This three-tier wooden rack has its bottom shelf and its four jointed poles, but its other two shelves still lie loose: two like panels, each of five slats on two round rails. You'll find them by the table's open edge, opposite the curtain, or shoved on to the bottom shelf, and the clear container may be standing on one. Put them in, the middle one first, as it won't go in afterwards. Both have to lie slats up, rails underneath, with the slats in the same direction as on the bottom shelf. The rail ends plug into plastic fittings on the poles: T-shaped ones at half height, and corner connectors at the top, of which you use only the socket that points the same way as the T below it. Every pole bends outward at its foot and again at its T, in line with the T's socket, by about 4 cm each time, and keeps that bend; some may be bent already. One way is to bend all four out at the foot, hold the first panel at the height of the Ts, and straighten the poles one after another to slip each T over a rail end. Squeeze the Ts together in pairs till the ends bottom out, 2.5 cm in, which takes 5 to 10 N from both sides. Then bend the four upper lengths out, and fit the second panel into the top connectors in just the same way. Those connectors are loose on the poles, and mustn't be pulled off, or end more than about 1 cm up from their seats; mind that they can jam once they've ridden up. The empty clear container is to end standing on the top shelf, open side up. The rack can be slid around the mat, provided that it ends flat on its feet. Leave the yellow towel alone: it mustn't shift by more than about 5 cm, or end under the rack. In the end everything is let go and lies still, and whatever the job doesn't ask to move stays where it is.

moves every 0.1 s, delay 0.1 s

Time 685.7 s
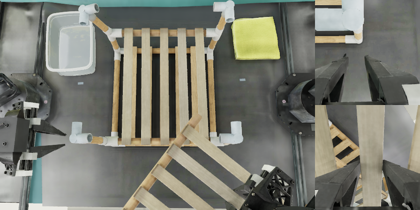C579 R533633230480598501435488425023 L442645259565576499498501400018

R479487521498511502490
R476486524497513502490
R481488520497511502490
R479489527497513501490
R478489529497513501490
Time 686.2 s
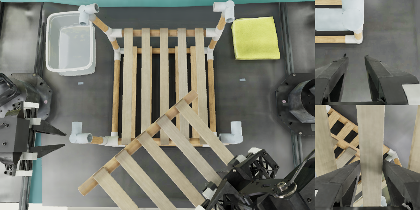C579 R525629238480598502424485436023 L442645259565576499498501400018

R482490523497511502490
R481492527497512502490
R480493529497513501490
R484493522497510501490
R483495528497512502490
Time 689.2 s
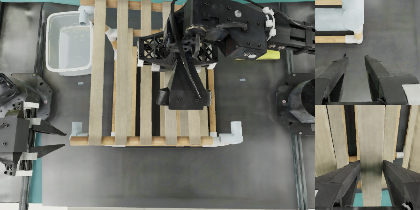C579 R504632298485599500401485500023 L442645259565576499498501400018

R504494504
R503494502
R503494502
R503493502
R503493502
R502494502
R502496501
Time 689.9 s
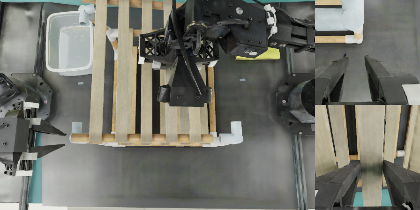C579 R504632298485599500401485501023 L442645259565576499498501400018

R501498501
hold
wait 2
R502500500
R503500500
R506501500
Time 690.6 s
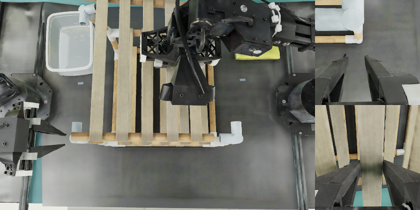C579 R505631299484599500401484501023 L442645259565576499498501400018

R509501500
R509500500
R508500501501500500490
R505501501
R503501501
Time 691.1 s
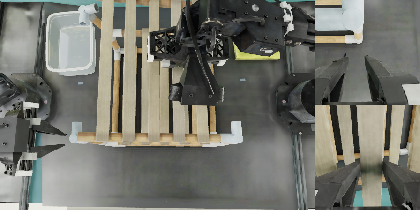C579 R509631299484599500401484501023 L442645259565576499498501400018

R501502501
hold
R501501501
R502500500
R502500500501500498490
R503499500
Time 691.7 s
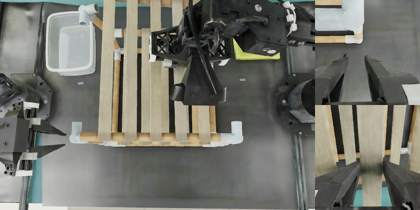C579 R509631299484599500401484501023 L442645259565576499498501400018

R503499500
R502498499500500499490
R502498499
R502497499
R502497500500500499490
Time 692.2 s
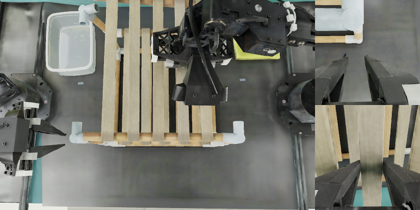C579 R511631299486599500401486501023 L442645259565576499498501400018

R503496500
R503497500
R501498500
R501498500
R502499500
R502499500
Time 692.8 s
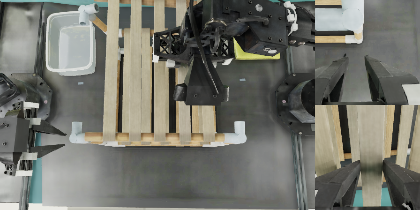C579 R512631299487599500401487501023 L442645259565576499498501400018

hold
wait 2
R501500500500500499490
R502500500
R503502500500500498490
R504502500500500497490
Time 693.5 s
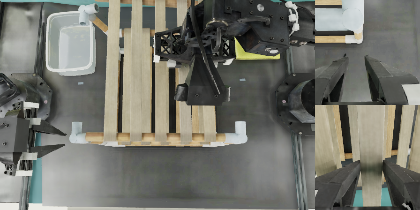C579 R512631299488599500401487501023 L442645259565576499498501400018

R504503500500500496490
R504504500500500496490
R503505500500500496490
R502506500500500495490
R502507500500500495490
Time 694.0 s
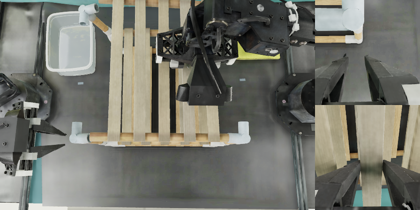C579 R514631299492600500400492501023 L442645259565576499498501400018

R501506500500500495490
R500506500500500496490
R499506500500500496490
R498505500500500497490
R497505500500500497490
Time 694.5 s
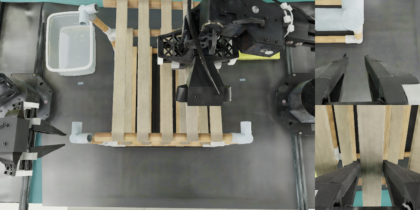C579 R516633299497600500400497501023 L442645259565576499498501400018

R497504500
R497503500
R497503500
R497503499
R497502499
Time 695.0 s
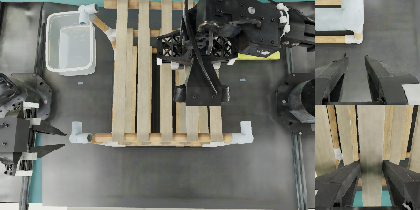C579 R516633299499600500400499501023 L442645259565576499498501400018

R498501499
hold
hold
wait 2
L506500500
L511500500
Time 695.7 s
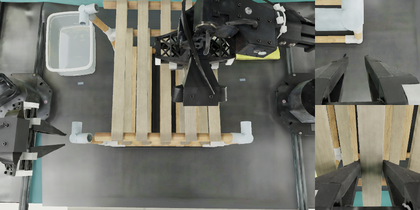C579 R515633299499600500400499501023 L442645259565576499498501400018

R500501500 L517498501
R500501500500500499490 L518496501
L517494501
L515495500
R501501500 L513495500
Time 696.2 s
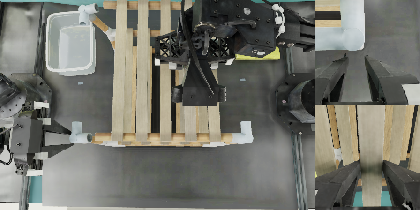C579 R515634299500600500400500501023 L448646260564577500497502400018

L511494499
R501501500500500498490 L510493499
L510493499
L511492500
R500500500 L509493500
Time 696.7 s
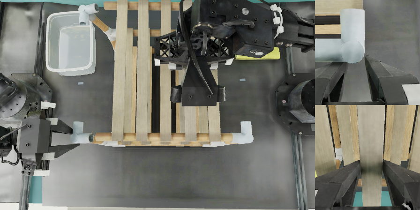C579 R515634299501600500400501501023 L451645259564577500497502400018

L506494500
L504494500
L504494500
L504494499
L504494500
L503495500
